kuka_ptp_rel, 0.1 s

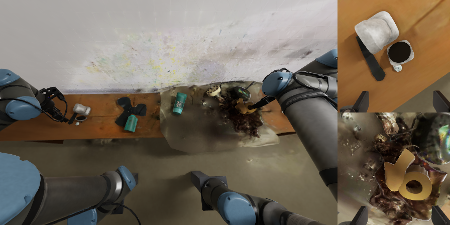R joints -104 -97 -102 -73 90 -44, 469 -550 198, 0 2 -100, 49 -87 -1, 87. L joints -48 -102 -108 -62 101 82, 444 583 130, -14 11 -98, -66 -75 1, 88. Camera 226 -33 757, 34 -2 -94, -3 -100 1

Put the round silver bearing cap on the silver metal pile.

R: GRIP(87.6)
L: PTP_REL {A1 -0.11, A2 0.15, A3 0.09, A4 -0.15, A5 0.18, A6 -0.11}
L: GRIP(87.6)
